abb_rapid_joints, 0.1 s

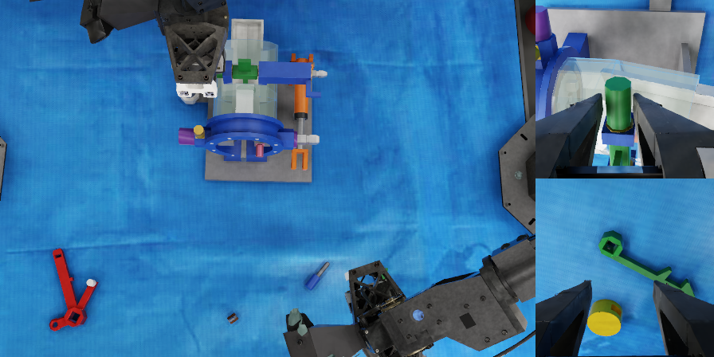R joints 32 14 19 7 59 11, -213 -165 74, -7 -7 -100, 95 30 -9, 37. L joints 20 14 0 -8 76 -157, 116 62 164, -13 -5 -99, 99 -2 -13, 15. Camera -168 -2 809, 21 -2 -98, 1 -100 2
T_ROB_R: MoveAbsJ [32.1,13.5,19.5,6.7,58.6,10.6], vmax, fine, tool0;
T_ROB_R: g_MoveTo 37.3;
T_ROB_L: MoveAbsJ [19.7,14.4,-0.1,-8.0,75.9,-157.4], vmax, fine, tool0;
T_ROB_L: g_MoveTo 14.7;

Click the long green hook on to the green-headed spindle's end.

T_ROB_R: MoveAbsJ [34.1,14.9,18.1,4.9,58.8,6.2], vmax, fine, tool0;
T_ROB_R: g_MoveTo 37.7;
T_ROB_L: g_MoveTo 0.0;
